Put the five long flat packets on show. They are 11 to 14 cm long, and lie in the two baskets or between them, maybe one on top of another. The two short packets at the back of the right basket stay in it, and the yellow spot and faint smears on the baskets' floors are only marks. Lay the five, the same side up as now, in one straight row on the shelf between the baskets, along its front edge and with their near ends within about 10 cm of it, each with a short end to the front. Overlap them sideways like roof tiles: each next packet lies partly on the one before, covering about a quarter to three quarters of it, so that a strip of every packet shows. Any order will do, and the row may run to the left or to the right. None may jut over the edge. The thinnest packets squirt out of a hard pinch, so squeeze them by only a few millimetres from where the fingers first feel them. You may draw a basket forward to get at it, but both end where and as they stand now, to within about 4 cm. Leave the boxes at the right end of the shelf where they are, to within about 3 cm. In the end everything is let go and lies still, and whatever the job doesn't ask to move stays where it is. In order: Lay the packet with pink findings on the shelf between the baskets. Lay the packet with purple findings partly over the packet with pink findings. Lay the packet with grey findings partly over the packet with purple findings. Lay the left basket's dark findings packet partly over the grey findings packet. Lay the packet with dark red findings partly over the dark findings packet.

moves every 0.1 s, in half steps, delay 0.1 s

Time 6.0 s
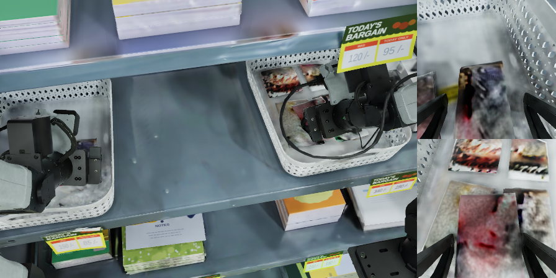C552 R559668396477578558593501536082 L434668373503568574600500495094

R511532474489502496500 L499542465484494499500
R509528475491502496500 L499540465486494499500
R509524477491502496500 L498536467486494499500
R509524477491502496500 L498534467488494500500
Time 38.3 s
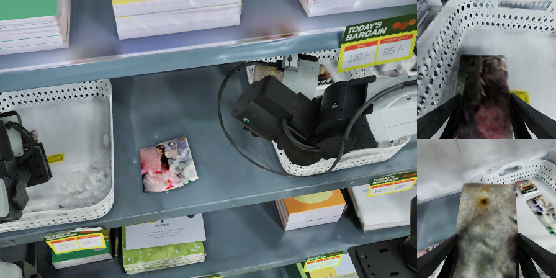C552 R527634376494551586599517497071 L410664369476561575595500531060

R441546470481484482500
R456544473481486482500
R460556476481486482500
R455566479479482482500
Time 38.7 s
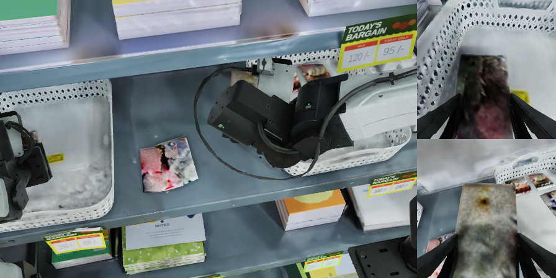C552 R518636374489555583599516502071 L410664369476562575595500531060

R441578478477478481500
R453566480481480484500
R450566484483478484500
R445572487485476485500
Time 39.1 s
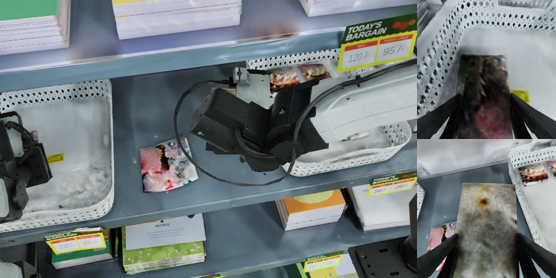C552 R510643372485563576599513508071 L410664369476562575595500531060

R435584489485474485500
R451574490489478485500
R456572493490480488500
R458568496492480490500
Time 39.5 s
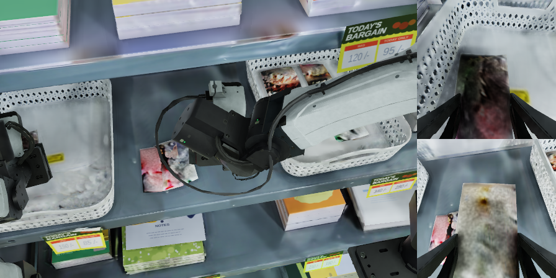C552 R501651371480568571598512516071 L410664369476562575595500531060

R458574498492482490500
R464572495492484488500
R476558495492486488500
R489552496494490489500
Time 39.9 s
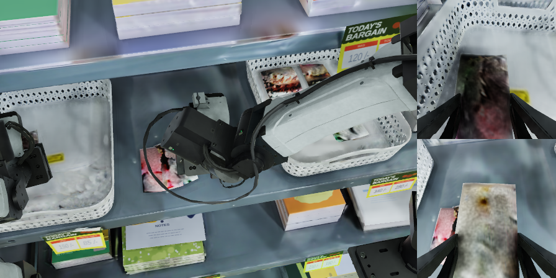C552 R495658370475570567597512523071 L410664369476562575595500531060

R498552498494492489500
R505556497494494489500
R509556498493496486500
R513556498493496486500
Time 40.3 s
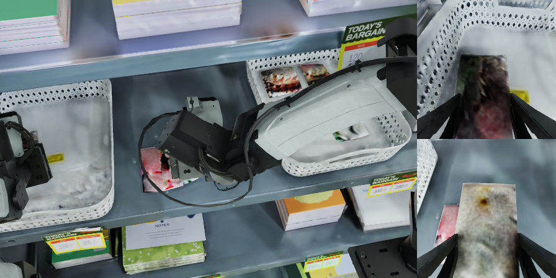C552 R492661370473570566596514525071 L410664369476562575595500531060

R516558499493496484500
R518558500493498484500
R518558500493498484500
R521554498495498485500
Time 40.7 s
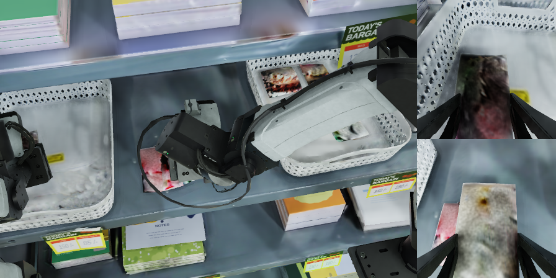C552 R491663370472571564596514526071 L410664369476562575595500531060

R521548498495498485500
R521544498495498485500
R523544498495498485500
R523544498495498483500
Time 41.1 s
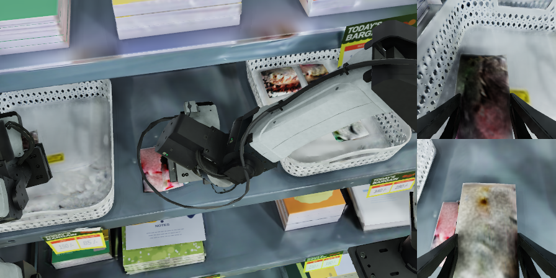C552 R491664370472572564596514526071 L410664369476562575595500531060

R523544498495498483500
R523540498497498485500
R519526498498498489500
R515514497499498494500
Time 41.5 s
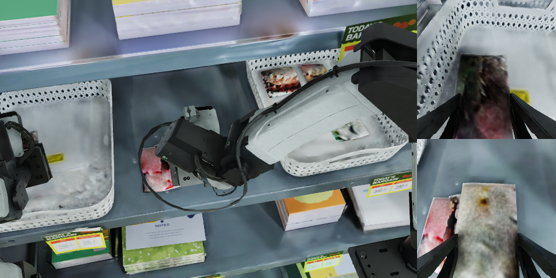C552 R492668370475574563596511526071 L410664369476562575595500531060

R513512496
R509508498
R504504499
hold
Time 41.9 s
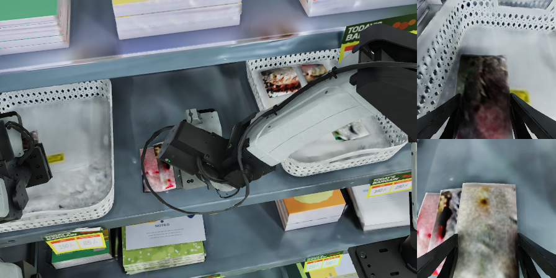C552 R494669370476574562596508527071 L410664369476562575595500531060

hold
hold
hold
hold
R498498502500502500515
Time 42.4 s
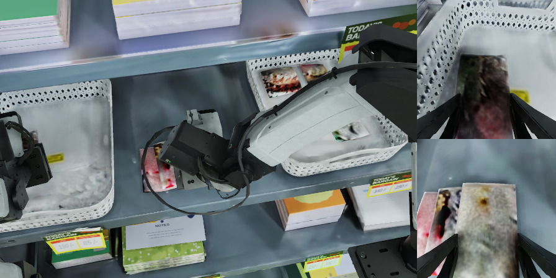C552 R494670370476575562596508527071 L410664369476562575595500531060

R498498500500500500515
R498496500500500500509
R498494500
R498484502502502500500
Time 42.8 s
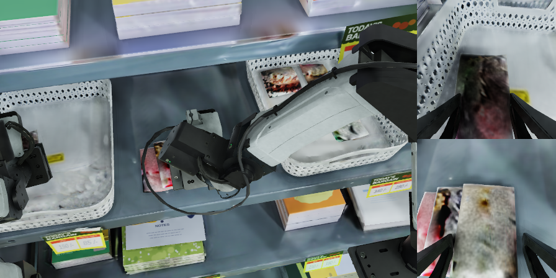C552 R494670370476575562596508527085 L410664369476562575595500531060

R498472502506502501500
R500450502510502500500 L522492502504488509500
R500426502517502497500 L542484504509474516500
R520402510525502495500 L561460500515462517500
R535378517531502496500 L549438489519446516500
R564372525535504497500 L532414482521438508500
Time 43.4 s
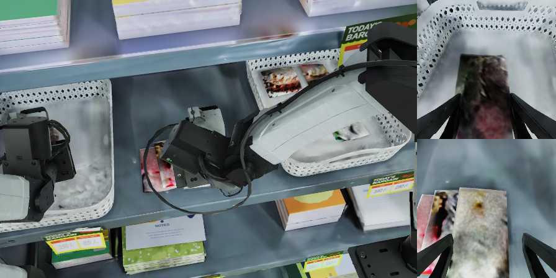C552 R496665371479572566596504526085 L422662371470558576594506533060

R596388529536506493500 L526402481518438502500
R612420531531508490500 L518420473511448498500
R607438534526512493500 L513448464502462498500
R597444536523514498500 L510470461498472500500
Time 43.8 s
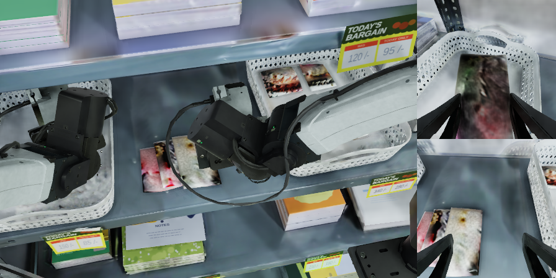C552 R508651374480563575597500525085 L434645374458549576587498550060

R562450525518510502500 L501484465495478503500
R560454526515512507505 L513484476497488504500
R565460529512514511505 L526484483499494504500
R585466533512516513500 L544484486499502504500
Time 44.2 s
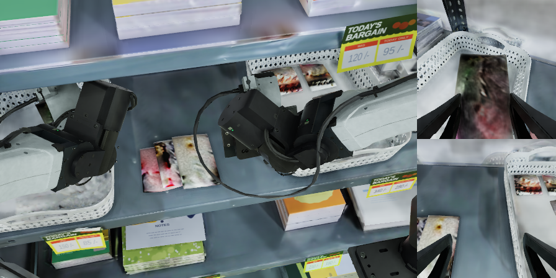C552 R520648377485559579598498520088 L439641372455550574584495554060

R560466524510512512500 L529490489499500506500
R553472523505510513500 L533502490494502509500
R554480525499510514500 L540512492489504512500
R572490529495512513500 L560514494487510514500
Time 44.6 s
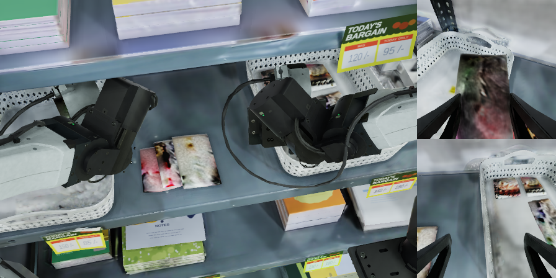C552 R533647382491557581599500511089 L448638372460550577587494549060

R549488520498508512500 L540510494489506512500
R544494517494502509500 L538516493489504512500
R547502518491502506500 L544522493487506514500
R567506524487504505500 L564530495485510515500
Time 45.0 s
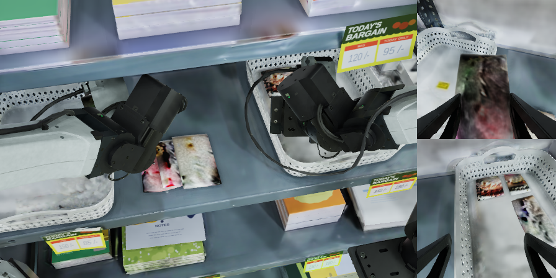C552 R544648386496560580600503502089 L458639372465553577590497543060

R544500515491500506500 L544524493487506514500
R537504507489492504500 L540528492487504514500
R538510502488488500500 L545534491487506514500
R554514505488488500500 L563542492483508513500
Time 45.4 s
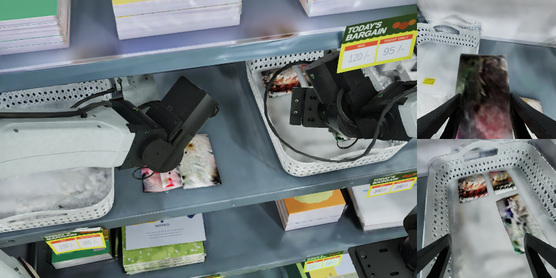C552 R554650390499565576600505497089 L469642373469556577593501537060

R536508501490488498500 L545538491485506513500
R527508499492484498505 L542538492485504511500
R525506499494480499505 L545544491485504511500
R536510501493482496500 L561552492485506511500
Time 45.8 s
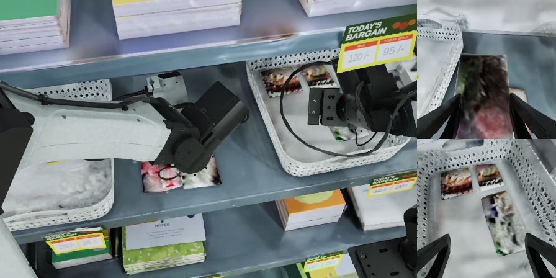C552 R563654392500570571600502498092 L480646374472559576595504532060

R522500500498484500500 L541546488487504512500
R510496502500480500500 L537548489488502510500
R508498502500480500500 L541550490488502510500
R514496503502482498500 L548554493485502511500
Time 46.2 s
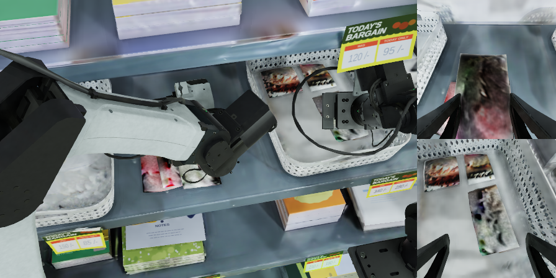C552 R570657391499574567600499502094 L491651374475562574596505528060

R503490505504484501500 L545560489485502511500
R491486504507486504500 L531558488485502511500
R486480507509490504500 L519554487487500512500
R486480507509492504500 L507544487489500512500
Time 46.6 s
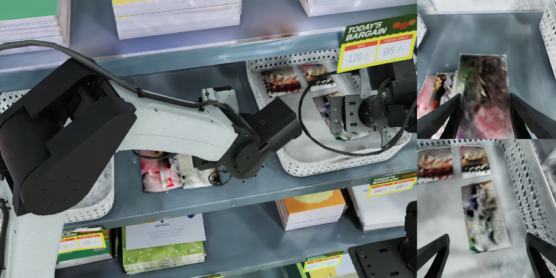C552 R573659391498576565600497506094 L501657375477565572597505526060

R488478508509494506500 L495544487489498512500
R488478508509494506500 L487544485489498512500
R490480508509496506500 L482546486489498512500
R495486507507498504500 L482544488491498513500
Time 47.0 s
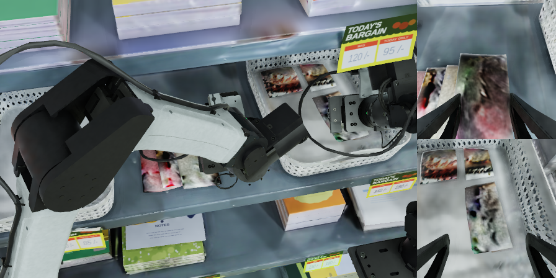C552 R572658391496575566600498509094 L503661375477567571597506525060

R497494504 L482542488491498513500
L482542490492498511500
L482544490492498511500
L482542490492498511500
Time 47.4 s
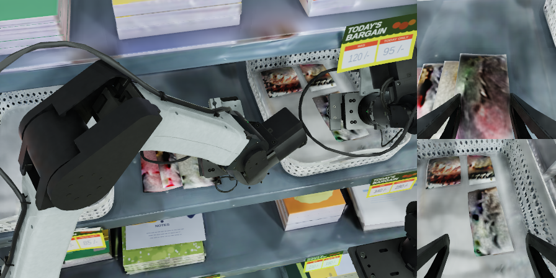C552 R571656392494573568600499509094 L503664374477568569597507525060

L482538490494498511500
L482532490494498509500
L484528491496498509500
L482526490496498509500
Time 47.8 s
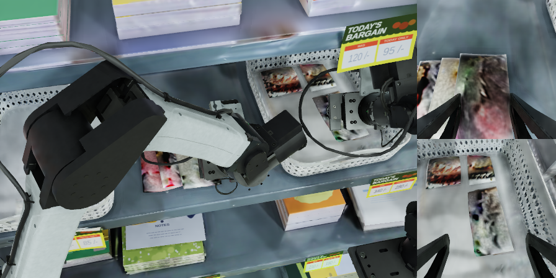C552 R571656392494573568600499509094 L503666374477569568597508525060

L482526490496498509500
L479526492496498509500
L481524492496498509500
L483520493496498509500
L485512493498500508500
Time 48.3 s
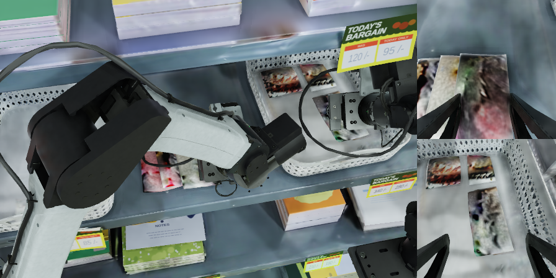C552 R571656392494573568600499509094 L503668373476570568596509525060

L489506496
L492500498
L498496502
L498494502
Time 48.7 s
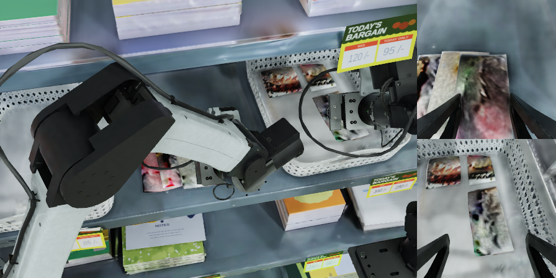C552 R571656392494573568600499509094 L501669373474570567596512525060

L500494502
L500494502
L500496502
L500496502
hold
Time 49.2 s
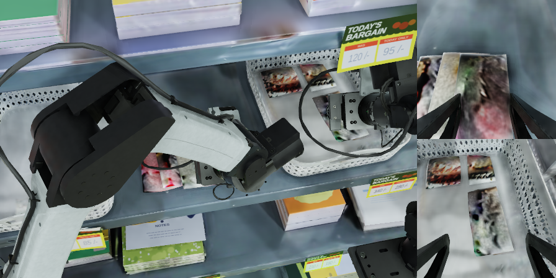C552 R571656392494573568600499509094 L501669373474569567596512525060

hold
L500498500500500500519
L500496500500500500519
L500496500500500500511
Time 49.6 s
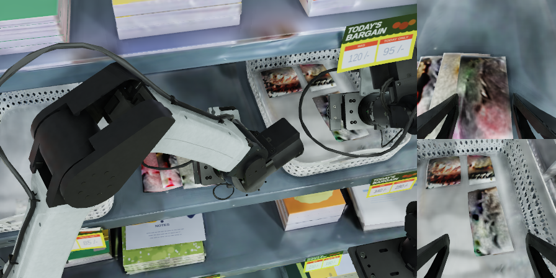C552 R571656392494573568600499509094 L501669373473569567596512526072

L500494500
L500484500502500500500
L500472500506500501500
L502450500511500498500
L500428502515502497500
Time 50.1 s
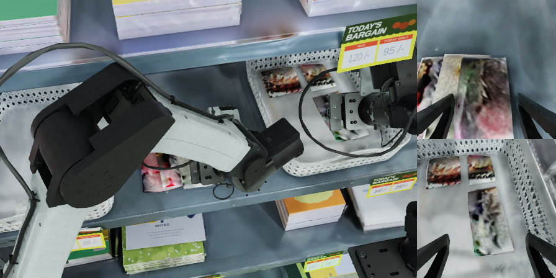C552 R571656392494573568600499509094 L501669373473568568596512526078

L484414489515506495500
L464410476513508495500
R499516516 L446424467509512496505
R496532530500498500500 L442436466507514497505
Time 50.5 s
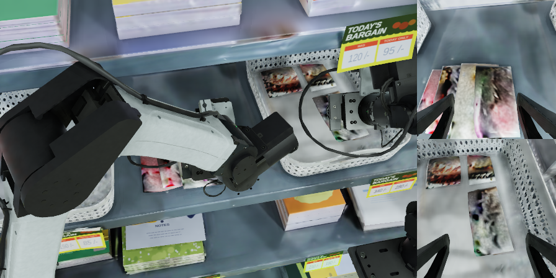C552 R571656392494573568600499509094 L496659371475564572596510525079

R495540536 L453450472505514497500
R498538528498498500500 L453458472505514495500
R500526522500498500500 L451462470503516495500
R501524516498498498500 L444464466503518495500
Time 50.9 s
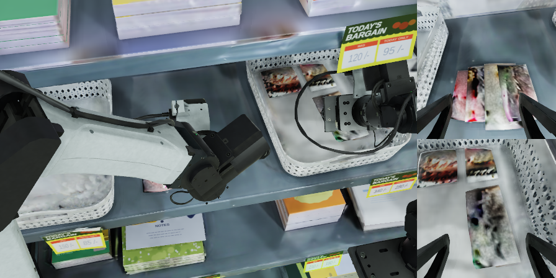C552 R570662396494574567600500509094 L486652364478563575598511519082

R502528511 L444466466502518492506
R503528507495498497500 L444470466502518490506
R503528507495498497500 L444476464500518490500
R503528505495498497500 L442482464500520490500
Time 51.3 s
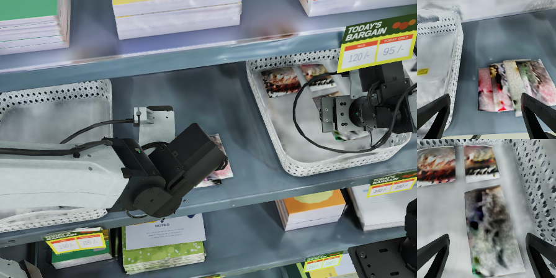C552 R570665397494575566600500509094 L473648357484561577599510513088

R503528505495498497500 L442484464500520490500
R503526505 L446488465500520492500
R504526503495498497500 L454492464500520492505
R504528501495498497500 L460500465497518495505
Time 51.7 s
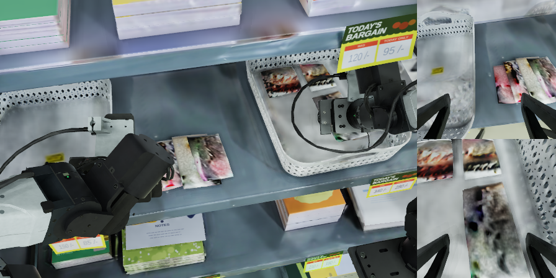C552 R570668398494576565600500510094 L461644352491559580600505508089

R506528499493498496500 L466508469495516497500
R506526499493498496500 L473510472494516499500
R506522499495498497500 L486510479492514500500
R504518499494498499500 L491510482494514499500
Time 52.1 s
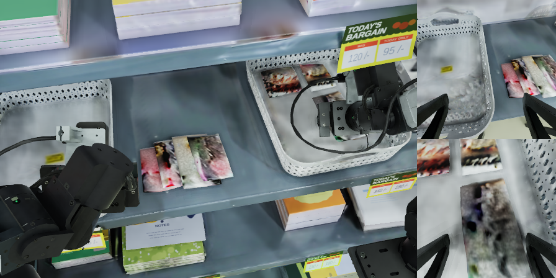C552 R570670398494577563600500510094 L454643348495557582600502504092

R505518497494498499500 L495508485494512499500
R505520495493498496500 L493510484495510497500
R503520495493498496500 L495506485495510497500
R503520495493498496500 L495504487497510495500
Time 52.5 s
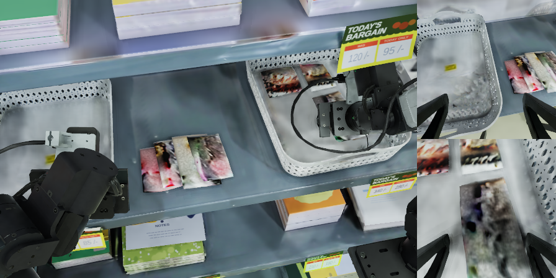C552 R570671398493577563600500510094 L451643346496558582600503502092

R503520495493498496500 L496506487497510495500
R504520493493498496500 L498508487497510495500
R503518495493498496500 L504506491497510495500
R504518493493498496500 L509504494497510495500
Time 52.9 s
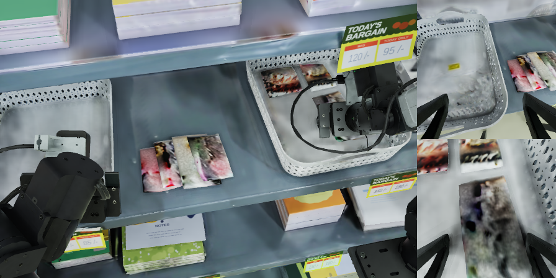C552 R570671398494578563600500510094 L448643345497557582600502502092

R504518493493498496500 L513504495497510495500
R503518495493498496500 L513502496497510495500
R504518493493500496500 L513502496497508493500
R504518491491500496500 L515500497497508493500
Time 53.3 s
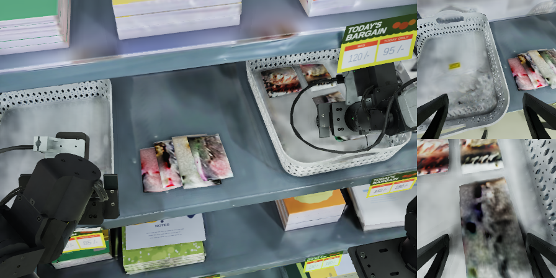C552 R570671398493577563599500510094 L448644344498558582600503501092

R504518489490500498500 L513500498499506494500
R505518487490500498500 L508500500499504496500
R505518487488500498500 L506500499
R505518485488500498500 L502498500
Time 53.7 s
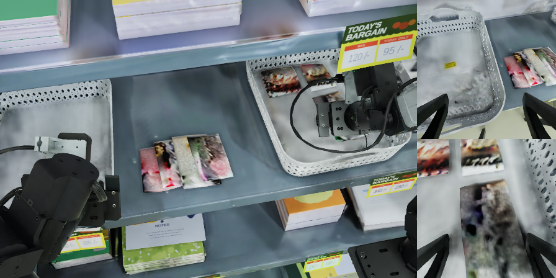C552 R570671399493577564599500511094 L449644344501559581600501498092

R505518485488500498500
R506518483490500498500
R506518483490500498500
R507518483491496496484
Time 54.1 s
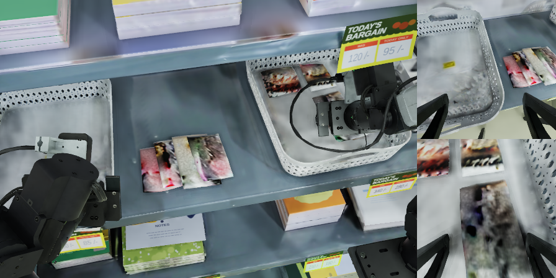C552 R570671399493577564599500511094 L450644344502559581600500497092

R507518483491492496484
R507518483489484496491
R507516483491478496500
R507516483491474496500
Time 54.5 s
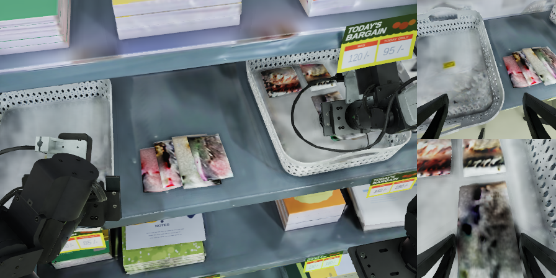C552 R570671400490577564599500515078 L450644344502559581600500497092

R506514483491470496500
R504514482491478496500
R502514482491486496500
R500514482491492496484
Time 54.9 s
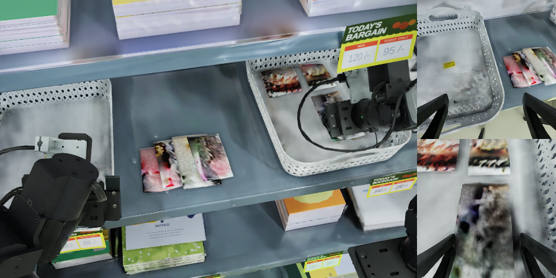C552 R571671400484576562597500525078 L450644344502559581600500497092

R502514482491494496484
R504514482491496496491
R506514483491498496500
R506514483491500496500
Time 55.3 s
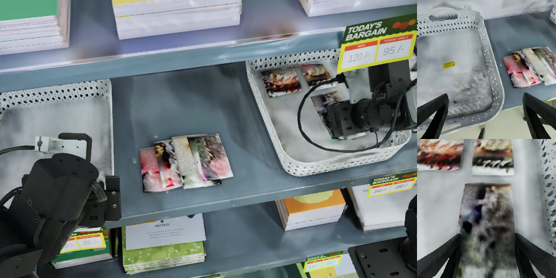C552 R570671400482576562596500528065 L450644344502559581600500497092

R506514483491500496500
R506514483493500496500
R506514483493500496500
R503512484493500496500
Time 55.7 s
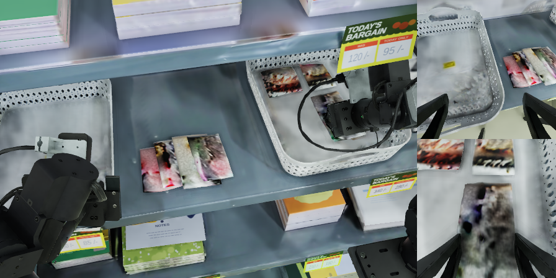C552 R570671400482577561596500529065 L450644344502559581600500497092

R503512484492500498500
R500498492498502500500
R496482499505504503500
R496454499509504504500
R495426503515504505500
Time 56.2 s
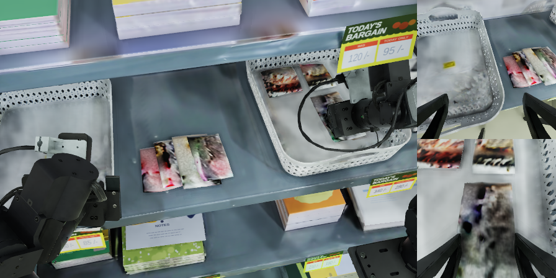C552 R571671399482578560596500529065 L450644344502559581600500497092

R496428511519504506500
R492434529523504507500
R489442543527504507500
R488440551531504508500
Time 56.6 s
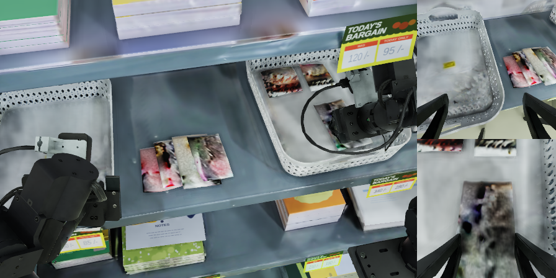C552 R572670392483583554596501529065 L450644344502559581600500497092

R489436557533504509500
R489436557535504509500
R489438557533504509500
R489444555531504508500
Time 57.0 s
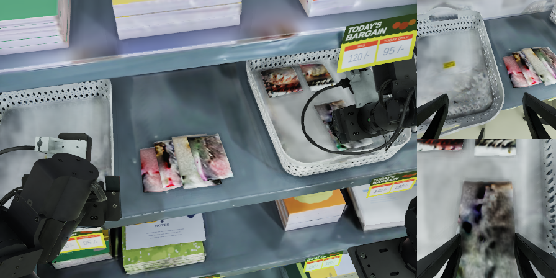C552 R572669393483582555596501528064 L450644344502559581600500497092

R490452551527504506500
R491458545525502505500
R492462539522500504500
R493468533518500504500
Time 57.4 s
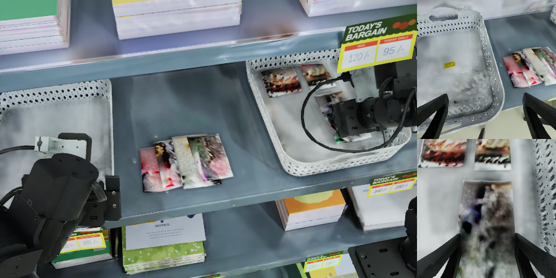C552 R571666396483578560596501527064 L449644344502559581600500498092

R495476524514500503500
R497486514508500502500
R499496504
hold
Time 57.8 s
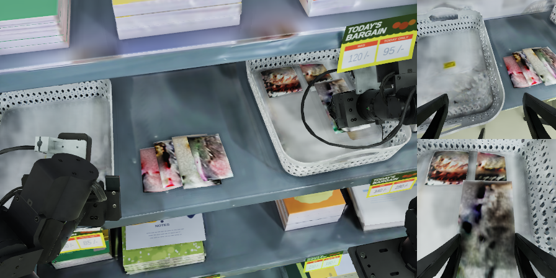C552 R570662399482574565596500526064 L449644344502559581600500498092

hold
hold
R500504498
R500504498
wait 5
R489484496509508494500
R479464494519518487500
R464436487529528486500
